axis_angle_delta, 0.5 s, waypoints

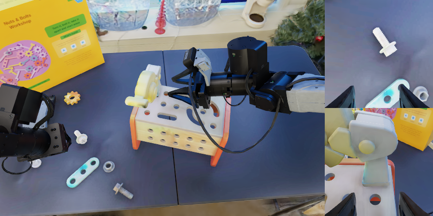R 371 -11 188, 33 87 -36, 94 -33 6, 46. L 288 302 104, 39 -11 -92, 8 -99 15, 46. Camera 15 71 631, 55 -8 -83, -12 -99 1

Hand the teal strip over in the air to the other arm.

right position: 0.0 0.0 0.0; rotation: -0.45 0.89 0.06 0.1; gripper: 4.6
left position: -5.7 0.8 -2.6; rotation: 0.04 -0.30 -0.95 39.5; gripper: 4.7
